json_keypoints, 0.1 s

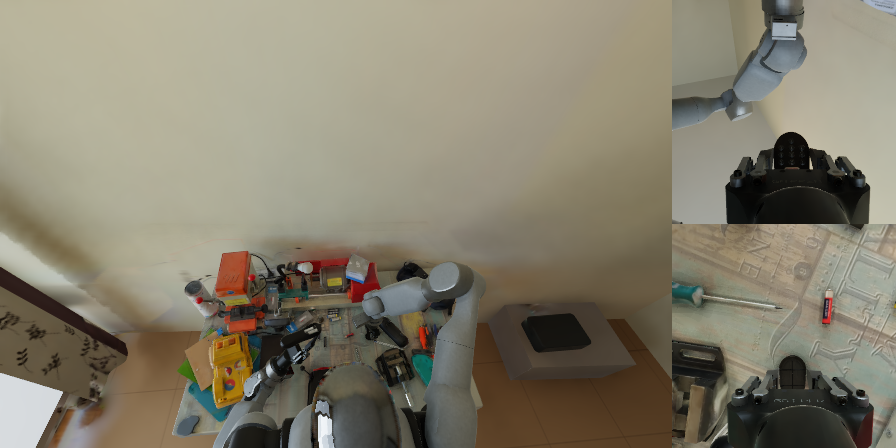R 392 -141 25, -1 1 -100, 93 36 -1, 33. L 310 89 331, 36 -69 63, 91 41 -7, 45. Camera -59 24 1286, 66 -4 -75, -7 -100 -1
{"right": {"points": [393.4, -142.1, 144.5, 367.4, -150.8, 24.7, 417.1, -131.8, 24.3]}, "left": {"points": [266.2, 172.3, 255.4, 339.1, 102.9, 328.5, 279.9, 76.0, 332.8]}}

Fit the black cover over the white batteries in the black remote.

{"right": {"points": [390.1, -136.1, 168.0, 381.9, -141.4, 48.0, 398.4, -130.1, 48.0]}, "left": {"points": [261.4, 180.0, 260.4, 317.3, 92.7, 321.6, 298.9, 86.5, 326.4]}}
